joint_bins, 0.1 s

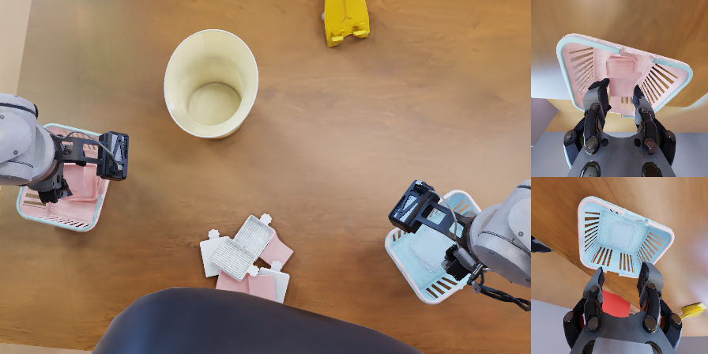R joints 6 -34 -25 -109 -18 -12 66, 344 -244 126, 0 0 -100, 94 -34 0, 61. L joints 20 -14 12 -110 43 -26 -49, 272 370 77, 1 0 -100, -95 -30 -1, 38. Camera 195 12 1055, 17 6 -98, 30 -95 0

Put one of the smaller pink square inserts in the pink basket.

128 128 128 128 128 128 128 129 138 127 119 129 130 127 128 44
